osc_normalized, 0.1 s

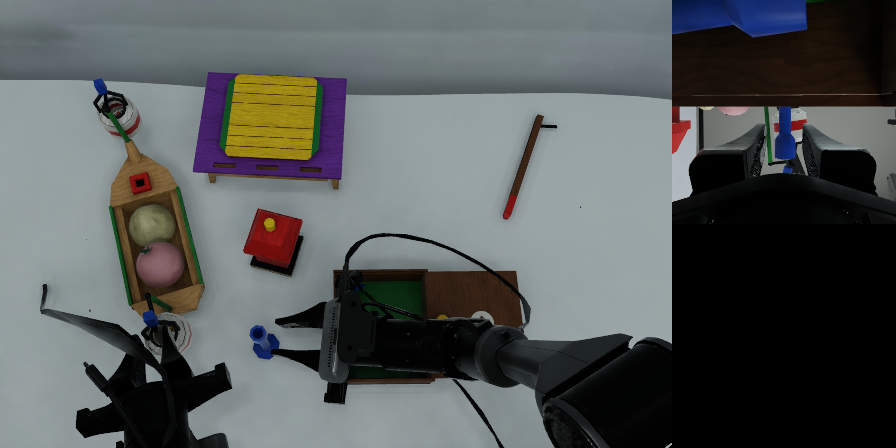R 286 86 75, 4 94 -33, -100 4 0, 30. L 254 215 170, 82 31 -49, 37 -93 1, 25. Camera 163 18 791, 36 2 -93, 6 -100 0

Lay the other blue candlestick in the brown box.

[0.000, 0.000, 0.000, 0.000, 0.000, 0.000, 0.40, 0.000, 0.000, 0.000, 0.000, 0.000, 0.000, 0.47]
